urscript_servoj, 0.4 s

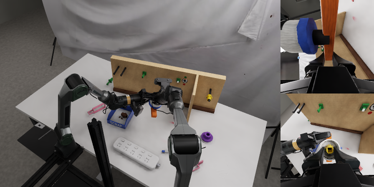R joints 16 101 -87 16 45 -7, 372 -3 230, 39 50 -78, 57 -79 -22, 29. L joints -22 109 -46 20 -51 95, 423 54 172, 77 -62 -15, 6 30 -95, 22. Camera -314 -331 1018, 60 38 -70, 53 -85 0
servoj([0.2866, 1.7632, -1.5118, 0.2868, 0.7854, -0.1173]) # right
rq_move(181) # right
servoj([-0.3829, 1.9022, -0.7946, 0.3463, -0.8865, 1.6552]) # left
rq_move(199) # left

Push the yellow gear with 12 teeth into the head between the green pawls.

servoj([0.2859, 1.7562, -1.5145, 0.2840, 0.7830, -0.1109]) # right
rq_move(183) # right
rq_move(255) # left
